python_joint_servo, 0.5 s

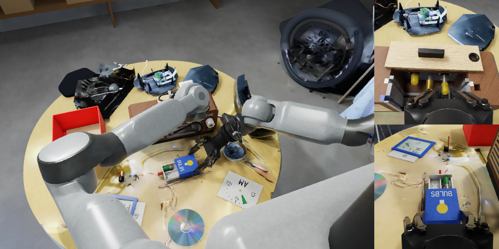R joints -19 50 -36 83 23 -18 -50, 458 14 26, 1 71 -71, 100 -1 0, 68. L joints -11 -70 62 -81 -122 18 -58, 618 -30 111, 55 -15 -82, -9 -99 12, 14. Camera -6 195 891, 58 -20 -79, -33 -94 0
right.servo_j([-0.334, 0.864, -0.632, 1.452, 0.402, -0.306, -0.871])
right.gripper.move(0.068)
left.servo_j([-0.183, -1.214, 1.081, -1.416, -2.136, 0.321, -1.011])
left.gripper.move(0.014)

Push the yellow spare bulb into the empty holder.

right.gripper.move(0.061)
left.servo_j([-0.190, -1.232, 1.076, -1.371, -2.141, 0.337, -0.990])
left.gripper.move(0.007)
